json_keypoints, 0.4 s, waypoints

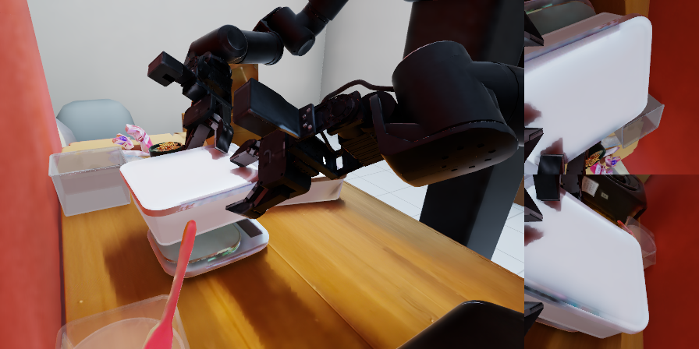R 495 -68 123, 32 77 -56, 51 -64 -58, 76. L 484 45 118, 45 -69 -56, -38 -72 58, 77. Camera 659 462 341, -42 -81 -41, -89 46 2
{"right": {"points": [456.5, -159.9, 189.4, 471.0, -37.4, 150.7, 519.7, -98.5, 94.7]}, "left": {"points": [430.1, 127.9, 185.0, 465.8, 9.9, 145.8, 502.6, 79.3, 89.4]}}

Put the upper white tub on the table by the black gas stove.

{"right": {"points": [455.8, -151.7, 195.0, 469.9, -28.7, 159.0, 518.7, -86.6, 103.2]}, "left": {"points": [431.3, 120.2, 190.3, 465.9, 1.7, 153.5, 503.5, 66.7, 98.0]}}
